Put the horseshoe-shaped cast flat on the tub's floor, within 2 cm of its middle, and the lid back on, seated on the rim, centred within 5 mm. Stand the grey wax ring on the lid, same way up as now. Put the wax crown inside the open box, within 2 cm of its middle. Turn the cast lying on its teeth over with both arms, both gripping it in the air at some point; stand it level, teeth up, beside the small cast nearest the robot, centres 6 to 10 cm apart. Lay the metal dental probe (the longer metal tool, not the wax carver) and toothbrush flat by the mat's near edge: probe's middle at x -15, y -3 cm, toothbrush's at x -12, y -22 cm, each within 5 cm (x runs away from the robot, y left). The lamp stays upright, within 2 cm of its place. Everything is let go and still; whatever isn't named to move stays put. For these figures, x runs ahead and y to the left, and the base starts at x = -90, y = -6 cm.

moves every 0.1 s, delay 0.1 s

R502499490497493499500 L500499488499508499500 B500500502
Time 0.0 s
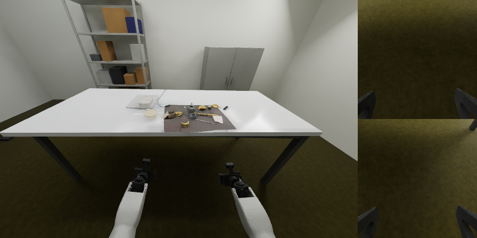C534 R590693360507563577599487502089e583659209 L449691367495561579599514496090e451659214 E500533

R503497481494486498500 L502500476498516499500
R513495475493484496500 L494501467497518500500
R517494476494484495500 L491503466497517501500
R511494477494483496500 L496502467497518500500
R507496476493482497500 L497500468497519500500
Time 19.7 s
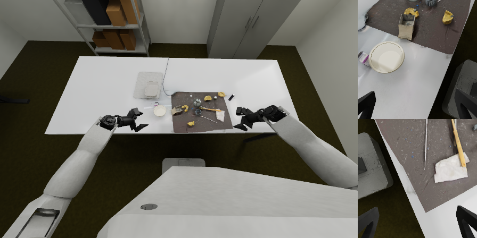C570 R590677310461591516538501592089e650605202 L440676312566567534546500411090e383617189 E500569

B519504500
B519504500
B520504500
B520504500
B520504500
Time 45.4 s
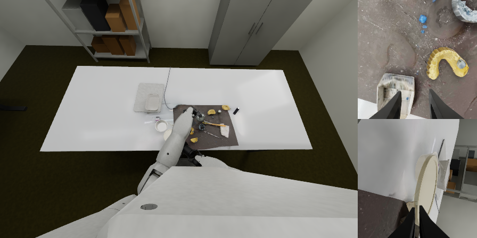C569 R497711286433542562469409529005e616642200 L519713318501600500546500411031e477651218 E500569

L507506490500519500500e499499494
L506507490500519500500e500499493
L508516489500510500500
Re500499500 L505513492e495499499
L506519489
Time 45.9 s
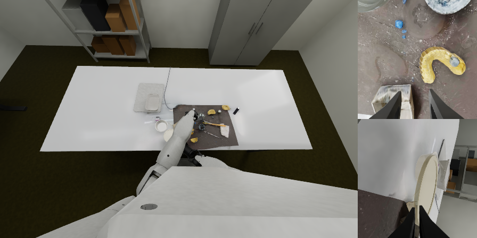C569 R497711286433542562469409529005e616642200 L522717315500600501524501403031e476652217 E500569

Re500499500 L504511494e495499501
L500514497
L500516499
L501515498
L503509497
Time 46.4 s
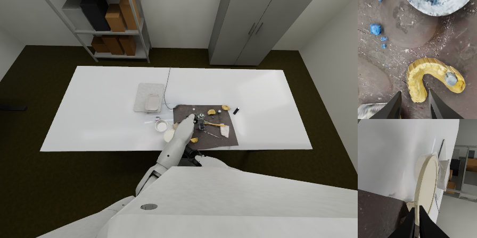C569 R497711286433542562469409529005e616642200 L523725312500600500523500403031e475652216 E500569

L503502500
L502500500
L501499500500501500492
L501499499500501500492
L501499499500500500485
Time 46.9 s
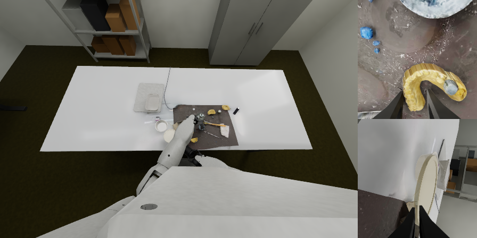C569 R497711286433542562469409529005e616642200 L523727311500600500523500403025e476652216 E500569

L501499500500500500486
L501499500500500500487
L501499500500500500492
L501499500500500500492
L500493500500500500492
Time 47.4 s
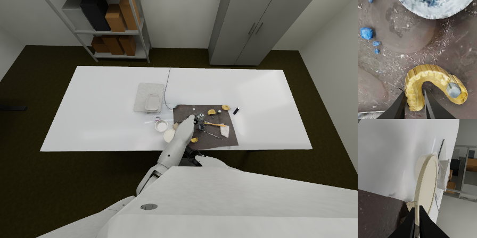C569 R497711286433542562469409529005e616642200 L523727311500600500523500403022e475652216 E500569

L500487500
L499467500
L499451500
L499465502e500499496
L498487503e506498497
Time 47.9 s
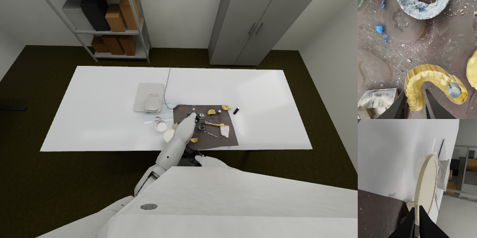C569 R497711286433542562469409529005e616642200 L524715311500600500523500403022e473652216 E500569

hold
L502500497
L500501497
hold
hold
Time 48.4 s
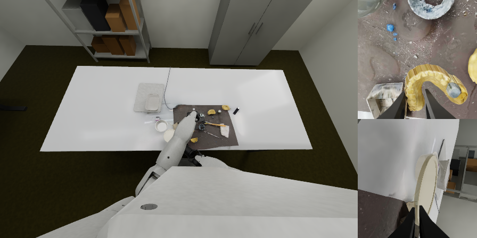C569 R497711286433542562469409529005e616642200 L524713312500600501523501403022e474652216 E500569

L499498501
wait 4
L485497502500502500490
L471496504500504500490
L459496506500505500490
L468498505
L472498503499503501490e488499497
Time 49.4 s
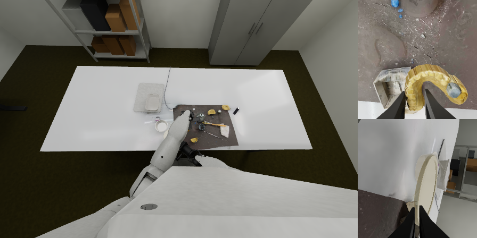C569 R497711286433542562469409529005e616642200 L513712315501600501518501402022e467652216 E500569

L471496502499504500490e486499497
L467495503500505500490
L471497503
L468497504500502501490
L469496503499504499490
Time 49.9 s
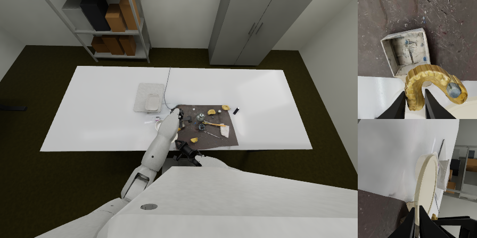C569 R497711286433542562469409529005e616642200 L498711317500600501511501401022e458652216 E500569

L465495504500505500490
L470497504e472496503
L471497503500503501490e470495504
L470496504500505500490
L468496506500504500490
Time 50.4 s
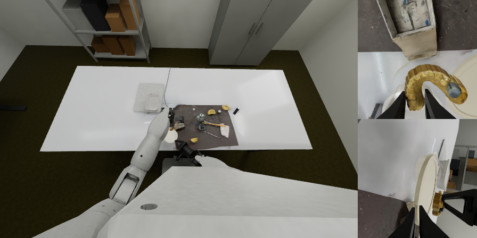C569 R497711286433542562469409529005e616642200 L485711317501600499503499400022e447651216 E500569

L472495507501502500490
L483497504
L490501502500501500490e483495504
L492504502e484495505
L488504503
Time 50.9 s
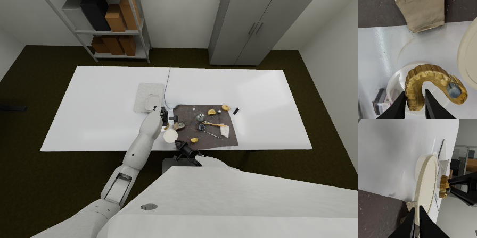C569 R497711286433542562469409529005e616642200 L476711318502600499499499400022e440650217 E500569

L487502505
L491502503501501501490
L494502503
L494502502e489496504
L494503502e488495504
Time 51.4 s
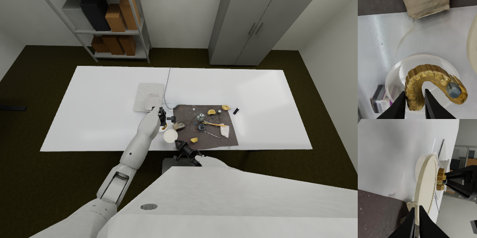C569 R497711286433542562469409529005e616642200 L471713319500600500498500400022e436649218 E500569

L492500503
L496499503
L500498502
L502498502
L502498502
L501498502
L501498501
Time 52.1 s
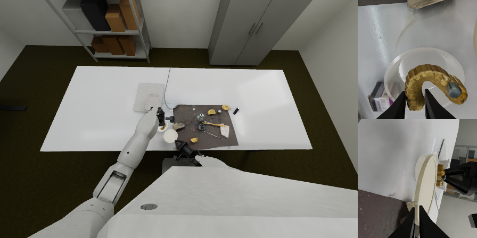C569 R497711286433542562469409529005e616642200 L469714320500600500498500400022e433648219 E500569

L501498500
hold
L498505502
L494512504
L495517503
L497516501
L499511500
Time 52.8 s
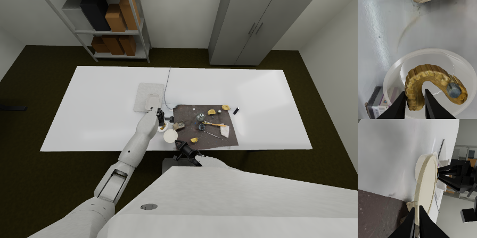C569 R497711286433542562469409529005e616642200 L468719321500600500498500400022e434648220 E500569

L500509500e497498503
L500507500e497497503
L498506501
L497506500
L498505500
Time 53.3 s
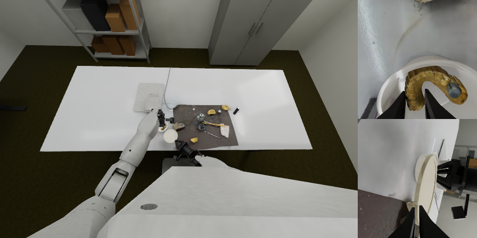C569 R497711286433542562469409529005e616642200 L468724321500600500499500400022e434648220 E500569

L499505500
L500506500
L501503500
hold
hold
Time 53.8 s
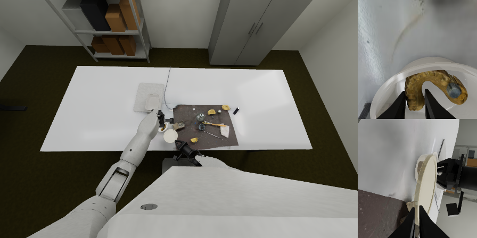C569 R497711286433542562469409529005e616642200 L467727321500600500499500400022e435649221 E500569

L500499500500500500514
L500499500500500500508
L500499500500501500505
hold
hold
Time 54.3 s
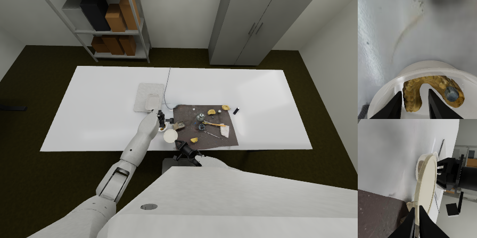C569 R497711286433542562469409529005e616642200 L467727321500600500499500400030e435648221 E500569

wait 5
L500486500
L500474500
L500464498500500498505
L500463495500499496505
L499476497500499497500
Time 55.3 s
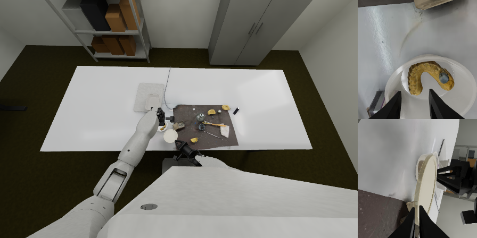C569 R497711286433542562469409529005e616642200 L469716322503600501497501400033e432648220 E500569

R494501509 L500479490499500495516e484494493
R489502519 L504473486499500491516e480492489
R486501523 L501469487500500492509
R486501523 L497483493500499497500
R488503520 L498495495
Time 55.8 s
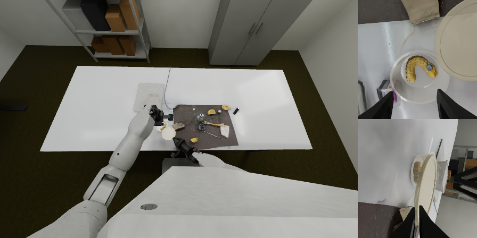C569 R492711292433541562470409528005e612644204 L470703319514599501498502400049e426646217 E500569

R490503517 L499500496e490495502
R492501514 L500500496e488494503
R493502511 L497499499
R494503508 L495497502
R495503506 L498498501
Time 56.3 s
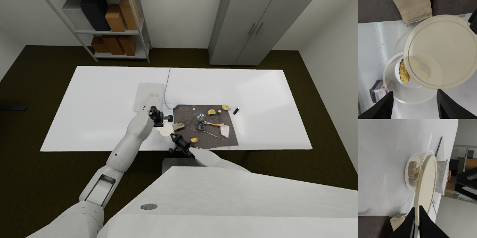C569 R488712299433541562470409528005e606646208 L470704317514599499498500400049e423645216 E500569

R495502505 Le490494504
R495502505 Le488494505
R495502506 L498498500
R496501505 L499498501
R498500503
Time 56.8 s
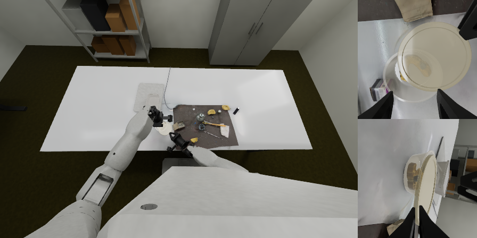C569 R485714302433541562470409528005e603647210 L470704317514599499498499400049e420644217 E500569

hold
hold
hold
hold
hold
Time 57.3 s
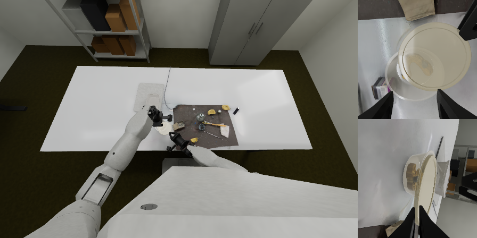C569 R485714302433541562470409528005e602648211 L470704317514599500499500400049e420643218 E500569

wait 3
R494499504500500500509
R489499508
R486499510
R487499509
R492501506
R496503503
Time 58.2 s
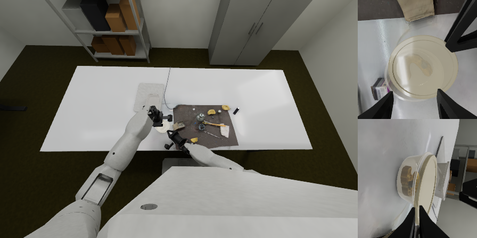C569 R481714306433541562470409528005e598649213 L470704317514599500499500400049e420643218 E500569

R498504501
R499505501
R499505501
R499505501
R498503501
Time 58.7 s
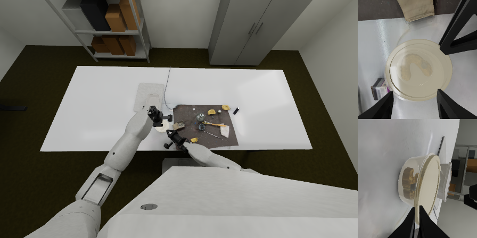C569 R480716307433541562470409528005e596649215 L470704317514599500499500400049e420643218 E500569

R497501502
R496499502
R495499503
R495499503
R495499503
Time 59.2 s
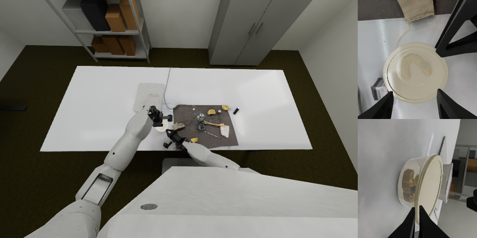C569 R478717309433541562470409528005e594650216 L470704317514599500499500400049e420643218 E500569

R496499503
R496499503
R497499502
R499499501
hold
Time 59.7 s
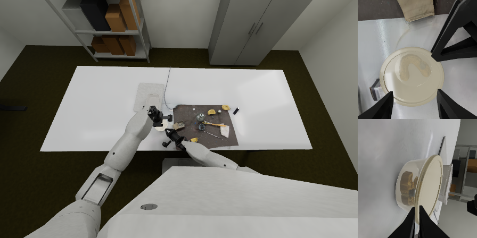C569 R477717310433541562470409528005e593650217 L470704317514599500499500400049e420643218 E500569

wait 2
L499510501
L499521502
L499527501
L502525500499501499500
L502514501e502499504
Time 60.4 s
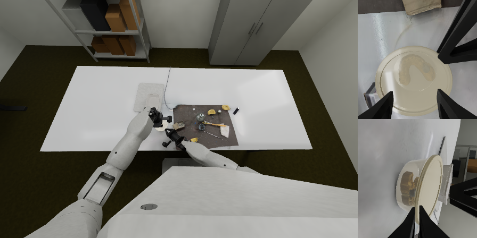C569 R477718310433541562470409528005e593650217 L469712318514599500499500400049e421644218 E500569

L501507500e500498503
L500505500
L499506499
L499507497
L499506496
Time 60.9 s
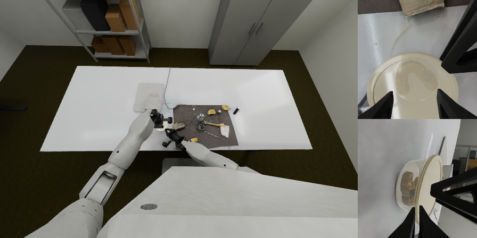C569 R477718310433541562470409528005e593650217 L469716318514599500498500400049e422644218 E500569

L499507495
R499498499500500500519 L499508495
R499498499500500500519 L499509493
R499498500500500500511 L499509492
L499510491
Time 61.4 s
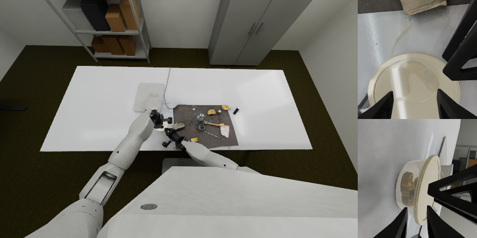C569 R477718310433542562470409528023e593650217 L469717318515599501498502400049e422644218 E500569

L499512489
L499512489
L499512489
L499512489
L499512489
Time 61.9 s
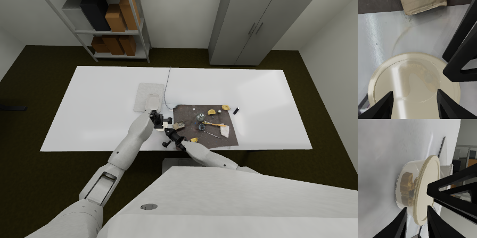C569 R477718310433542562470409528023e593650217 L469717318516599502498502400049e422644217 E500569

L499512489
L499512489
L499512489
L499512489
L499512489
L499512489
L499512489
L499512489
L499512489
L499512489
R505496496 L499512489
R509493492 L499512489
R516483488 L500506493
R525480485499499499500 L500501498
R525480485499499498500 L500498500
R529488494493496494512 L501493502
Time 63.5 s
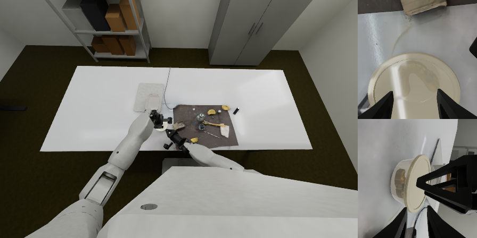C569 R481710305433542561469409528023e600648214 L469717318515599501498502400049e422644218 E500569

R533494501488493491512 L501487503
R532493508490493492516 L501475501
R532493514493495492510 L500465502
R526495508493494493505 L498460504
R528496504490493492511 L497476503
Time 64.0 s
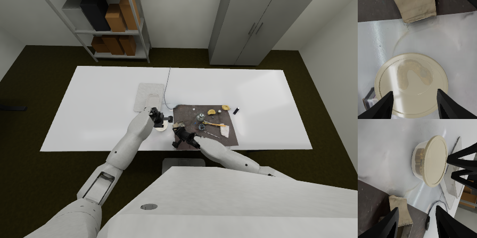C569 R496709305435561545454421541043e614643218 L471708317515599499498499400049e420643219 E500569

R534496506488492490511 L497490503e489493506
R538496509488492489515 L498499500e490494505
R539493515489492489511 L497500499
R537492512489492489511 L497499501
R536493510489492489507 L499499501
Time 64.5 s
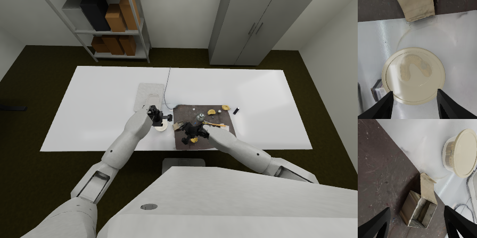C569 R511709306443580519435442549063e623637228 L470704318515599499497500400049e416641220 E500569

R536494509490491489500
R536495510490491488500 Le494496504
R538495512490492487500 Le493495504
R537495511490492487500 L498498500
R536495510490492487500 L498498501
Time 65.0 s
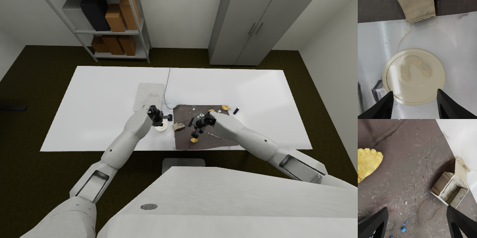C569 R529706308461592492418469547067e627632239 L470704318515599499498500400049e415641221 E500569

R535496510491492487500
R521496509495496493500
R518497508495496494500
R520499503493495493500 Le493495504
R521501504494495492500 Le493495504
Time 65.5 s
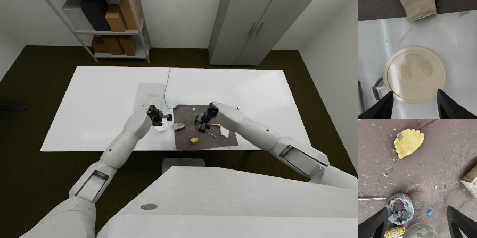C569 R543706310479595475409491540067e627628248 L469704318515599500498500400049e415641221 E500569

R510498506497497496500
R504501505
R503505503499499499500
R505508501
R504507501
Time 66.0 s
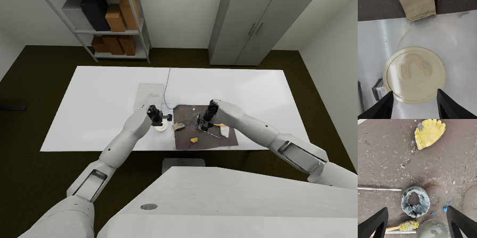C569 R548707312486594470407498537067e626627251 L469704318515599499498500400049e413640222 E500569

R503505502499499499500
R504505502
R503505502 Le494495504
R503503502e501495506 Le494495504
R502501502e502495506
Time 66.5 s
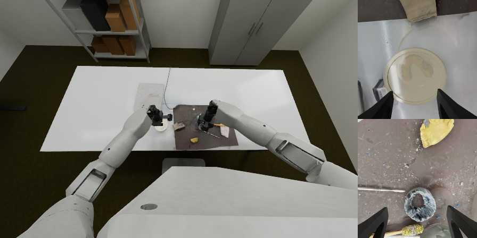C569 R549711312488594468407500536067e625628252 L470704318515599499498500400049e412639222 E500569

R502498503
R502497504
R502498503
R502499500
hold
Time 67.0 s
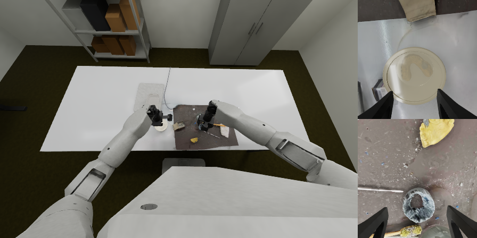C569 R549711312488594468407500535067e625627253 L470704318515599499498500400049e412639223 E500569

hold
hold
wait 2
L500510501
L499522501
L499528500
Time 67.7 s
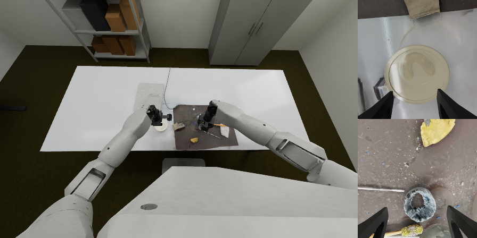C569 R549711312488594468407500536067e626627253 L468706319514599501498501400049e412639223 E500569

L503528498
L504520497
L503512497
L502507496
L502507495
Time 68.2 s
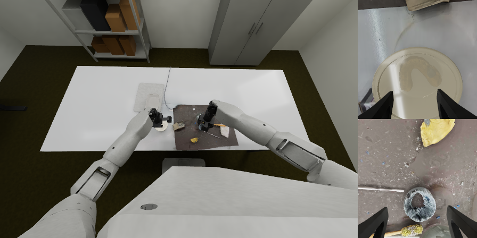C569 R549711312488594468407500536067e626627253 L468716319514599500498500400049e415641223 E500569

L501508493
L501508492
L502508490
L502510488
L501513487
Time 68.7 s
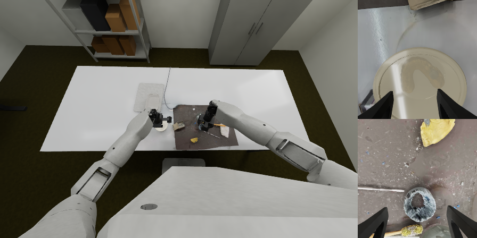C569 R549711312488594468407500536067e626627253 L468717320515599502498502400049e415641222 E500569

L501515485
L501514485
L501514485497500501500
L501514485497500501500
L502514485497500501500
L502506491497500501500
L503498497497501500500
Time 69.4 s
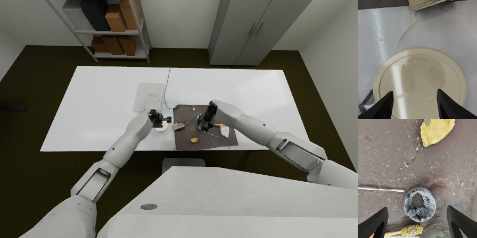C569 R549711312488594468407500536067e626627253 L468717320515599503499503400049e415641222 E500569

L504494499
L503490501
L503468500
L502449497
L501462500
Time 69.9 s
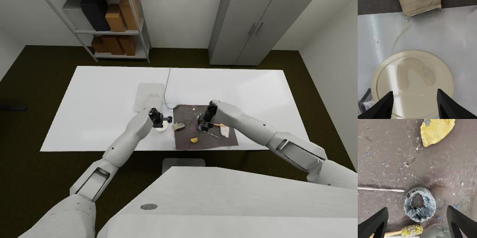C569 R549711312488594468407500536068e626627253 L469710318515599498498499400049e414640223 E500569

L497486502
L498501498
L501501497
L501501497
L501501497
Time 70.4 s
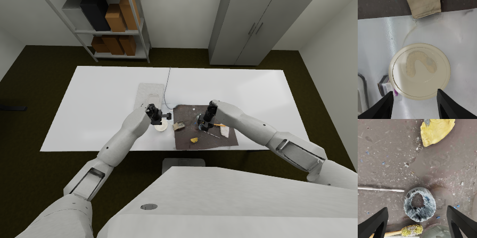C569 R549711312488594468407500536068e626627253 L468702320515599501498501400049e411638224 E500569

L501500498
hold
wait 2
R499513504 L489496493501497493507
R499527508 L479494486502495486507
R500521506 L477498484501496490505
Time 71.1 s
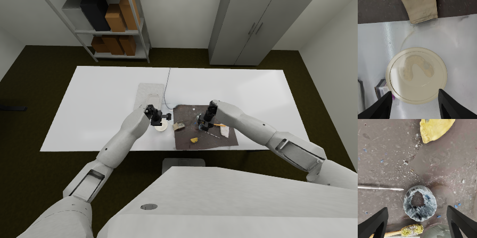C569 R551714314487594469407500537068e625627253 L468702318523597501500501400054e410638221 E500569

R494507500 L485503488
R495509500 L488499486500499492508
R497518501 L480491487503496484507
R499514500 L476495488502496490500
R498508499 L475503478499497491508
